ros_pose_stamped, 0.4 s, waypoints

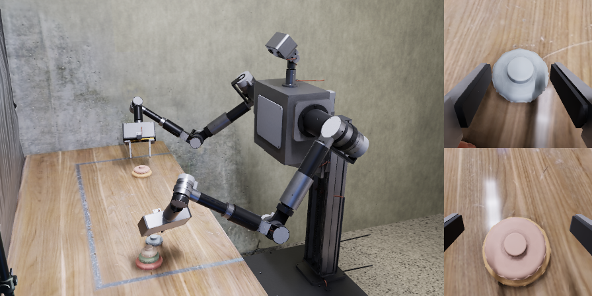R 631 -376 99, 12 70 -71, 98 -17 0, 79. L 695 254 53, 13 -70 -71, -98 -19 0, 44. Base. Head 0 46. Camera 940 1591 849, -32 -88 -34, -94 34 0
right_pose: {position: {x: 0.6305, y: -0.3762, z: 0.0992}, orientation: {x: -0.708, y: -0.593, z: -0.293, w: 0.247}}
right_gripper: {position: 0.0789}
left_pose: {position: {x: 0.6951, y: 0.2536, z: 0.0535}, orientation: {x: 0.711, y: -0.589, z: 0.295, w: 0.245}}
left_gripper: {position: 0.0442}
base: {forward: 0.0000, left: 0.0000, turn_left: 0.000}
head: {pan: 0.000, tilt: 0.800}

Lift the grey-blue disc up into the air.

right_pose: {position: {x: 0.6306, y: -0.3762, z: 0.0995}, orientation: {x: -0.708, y: -0.593, z: -0.293, w: 0.247}}
right_gripper: {position: 0.0792}
left_pose: {position: {x: 0.6964, y: 0.2389, z: 0.0348}, orientation: {x: 0.711, y: -0.589, z: 0.295, w: 0.245}}
left_gripper: {position: 0.0424}
head: {pan: 0.000, tilt: 0.798}
